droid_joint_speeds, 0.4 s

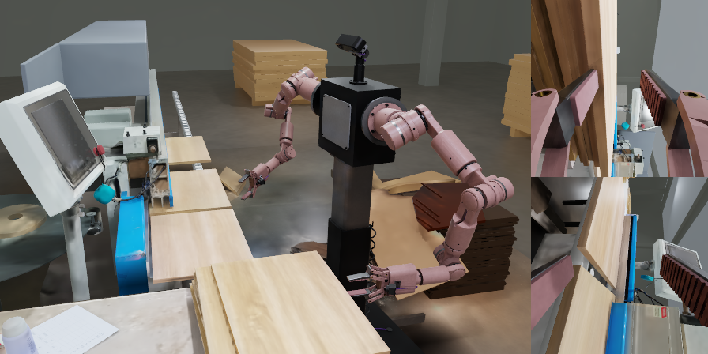R joints -117 46 47 -107 -121 37 57, 328 -307 101, 78 60 -18, 14 11 98, 80. L joints 116 48 -24 -75 -75 -93 -71, 282 595 140, 99 -13 -1, 1 1 100, 43. Camera 935 1679 923, -32 -88 -34, -94 34 0

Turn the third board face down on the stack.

[0.00, 0.00, 0.00, 0.00, 0.00, 0.00, 0.00, 0.00, -0.09, -0.03, -0.03, -0.05, -0.05, 0.12, 0.02, 0.45]
